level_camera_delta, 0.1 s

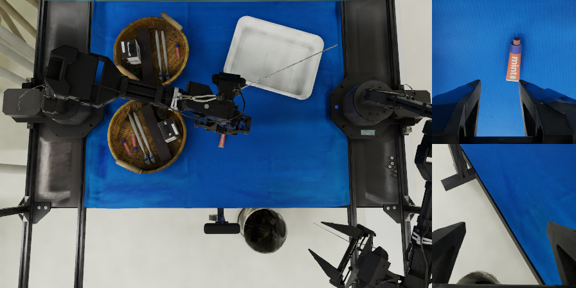R 262 754 -144, -73 54 41, 49 0 87, 69. L 17 878 158, -3 100 1, 99 3 -14, 31. Camera 958, 1 99 12, 100 -1 0

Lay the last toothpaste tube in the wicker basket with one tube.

R500500500500500500501 L510514487500502497501
